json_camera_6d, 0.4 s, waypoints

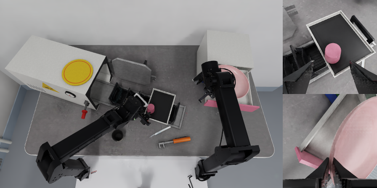R 354 -15 812, 43 13 89, 70 -67 -24, 4. L 16 75 859, 52 -12 85, 67 67 -32, 60. Camera 982, 0 -42 -91
{"right": {"position": [0.354, -0.015, 0.812], "rotation": [-0.570, -0.730, 0.379, 0.702, -0.672, -0.238], "gripper": 0.004}, "left": {"position": [0.016, 0.075, 0.859], "rotation": [0.532, -0.733, -0.424, 0.671, 0.670, -0.317], "gripper": 0.060}}

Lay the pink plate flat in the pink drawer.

{"right": {"position": [0.376, -0.015, 0.815], "rotation": [-0.553, -0.720, 0.419, 0.696, -0.676, -0.242], "gripper": 0.000}, "left": {"position": [0.016, 0.075, 0.859], "rotation": [0.532, -0.733, -0.423, 0.672, 0.670, -0.316], "gripper": 0.059}}
